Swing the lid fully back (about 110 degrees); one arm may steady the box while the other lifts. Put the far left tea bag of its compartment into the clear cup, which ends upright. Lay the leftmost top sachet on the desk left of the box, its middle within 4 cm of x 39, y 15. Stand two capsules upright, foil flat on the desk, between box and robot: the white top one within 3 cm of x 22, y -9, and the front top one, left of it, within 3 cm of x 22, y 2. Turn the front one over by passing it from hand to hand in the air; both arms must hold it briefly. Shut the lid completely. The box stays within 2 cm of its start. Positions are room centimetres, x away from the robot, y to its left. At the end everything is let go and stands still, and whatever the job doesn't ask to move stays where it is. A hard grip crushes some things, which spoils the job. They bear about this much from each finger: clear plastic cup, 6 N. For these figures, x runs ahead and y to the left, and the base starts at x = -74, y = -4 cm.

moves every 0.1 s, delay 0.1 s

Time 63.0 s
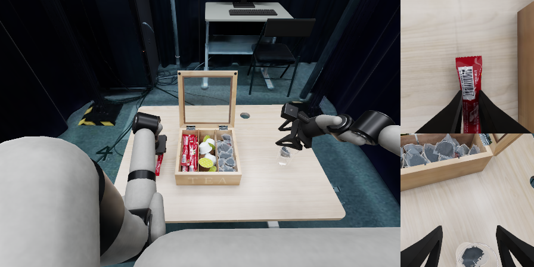C546 R563625363446575537533479592057e616560263 L460656372515592536599487494017e468598277

R476497504500498497500 L499505501
R476498505500498497500 L499505501
R472502503498498494500 L499507502
R459502502497497495500 L500510501
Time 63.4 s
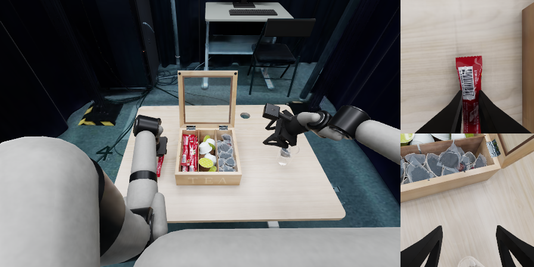C546 R552626364451580535530478593057e612563268 L460659372514592537599487494017e469598277

R473498502499498498500 L500505501
R475497504499498497500 L499500501500500501519
R473503502498498494500 L499499501500500501519
R459501502497497495500 L499500500500500501511
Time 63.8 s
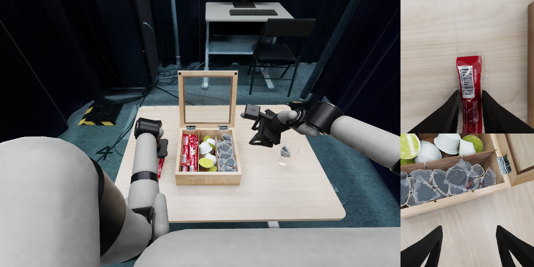C546 R540626365454583532526478594057e607566274 L461661372515592536599487494033e470598277

R475500502498498497500 L499499501
R478499504499498497500 L497490499502502501500
R474504503498498494500 L495482497502504501500
R461504500496497494500 L494478496502505501500
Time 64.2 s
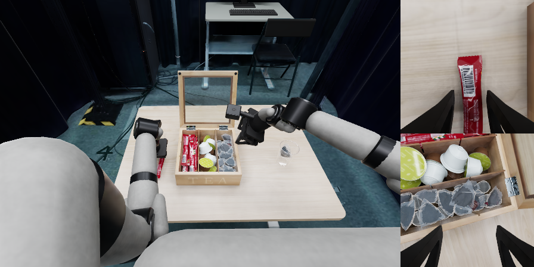C546 R530628365460587529523479595057e599568281 L459657372515591538599488492034e468599276

R472498501498498497500 L498488496501503500500
R477498504499499497500 L498484494502506500533
R475505503498499494500 L498478490502510500533
R463506500497497495500 L493472490503512501519
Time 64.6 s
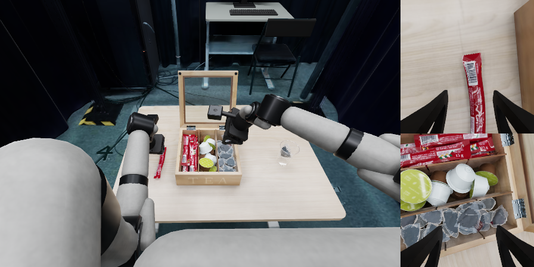C546 R519629366465590526520480596057e590569288 L457650370518590539598488483064e460599273

R464510504498497497500 L493475490503515502500
R475517508499499497500 L495479491503516503500
R486516503 L498489493501512502500
R490515501 L499490494502512502500
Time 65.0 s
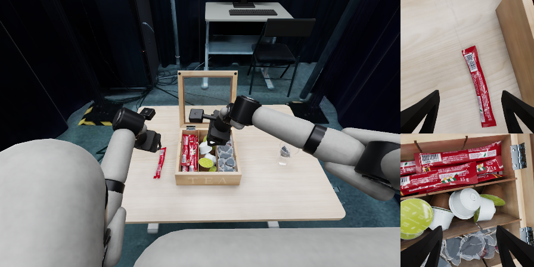C546 R508634368468592524517481597057e579570294 L453640367521589540594493466066e447597268

R493516503 L501489494502514502500
R494517503 L501489494502513502500
R496509502 L499492494501511502500
R498503501 L502491495502511501500
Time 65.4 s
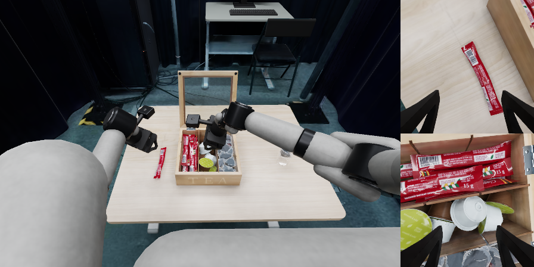C546 R506639369468592523517482597057e576572294 L452636366525589539587497451066e440594265

L502493495501510501500
L502495494500509500500
L502496496500506500500
L502495497501506501500
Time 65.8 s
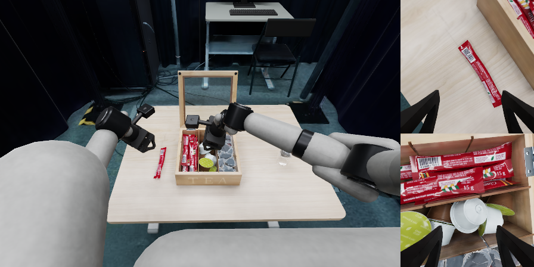C546 R506639369468592523516481597057e575572294 L452634365528589537581499442066e435591263

L502494496501508501500
L502495495501507500500
L502499496500504500500e499500496
L502501498
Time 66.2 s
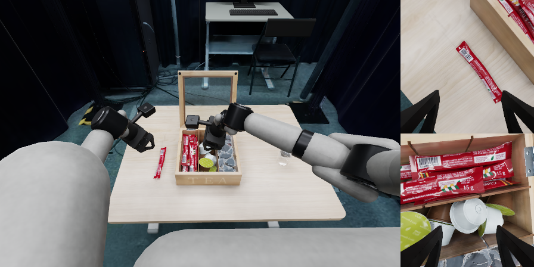C546 R506639369468592523516481597057e575572294 L452632363530588536577500436066e433590262

hold
L502499499
L502499500
hold
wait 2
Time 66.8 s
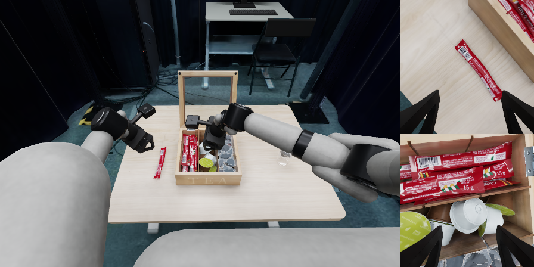C546 R506639369468592523516481597057e575573294 L452632363530589536576500435066e433590262

R496508502
R493516505
R491518503
R491515503
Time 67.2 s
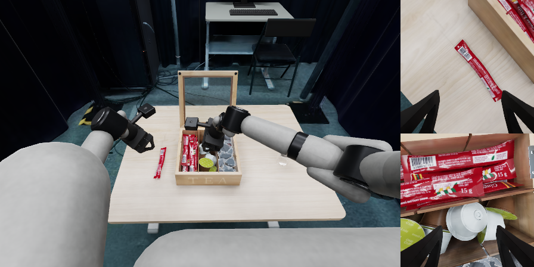C546 R504645371469592523516481597057e572574295 L452632363530589536576500435066e433590262

R493511503
R494510503
R496506501499499500495
R498501500499500500495
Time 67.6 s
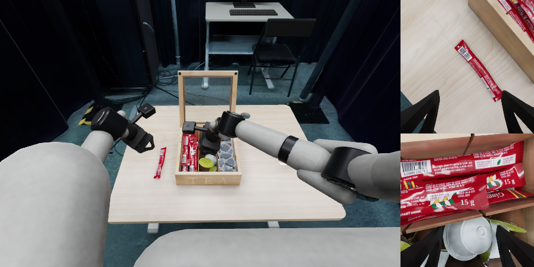C546 R502649372468592523516481597056e568575295 L452632363530589536576500435066e433590262

R500499499500500500492
R501499499500500500492
R501499500500500500492
R501499500500500500495
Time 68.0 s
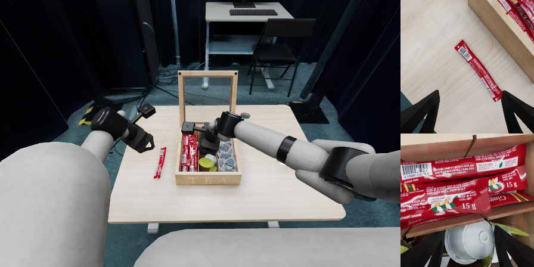C546 R502649372468592523516481597052e568576295 L452632363530589536576500435066e433590262

R500498500500500500506
R502490498
R504482496
R506476495
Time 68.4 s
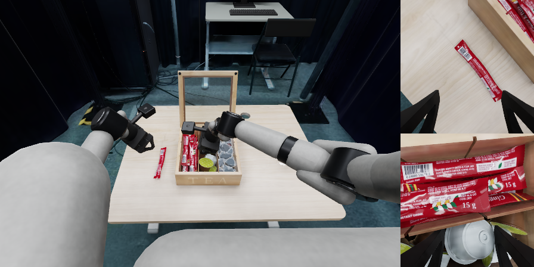C546 R502646371467591524516480597052e570575295 L452632363530589536576500435066e433590262

R508474495
R511471490499500500500
R514469486499500501500
R513475487
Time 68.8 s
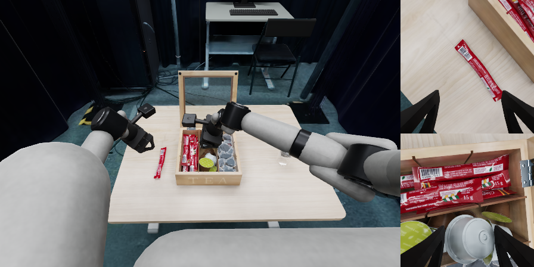C546 R504634368466591525516480597052e577572293 L452632363530589536576500435066e433590262

R512488478501499504500
R511497467502497507500
R515505464501498508500
R517507464501499508500 L509499497500502501500
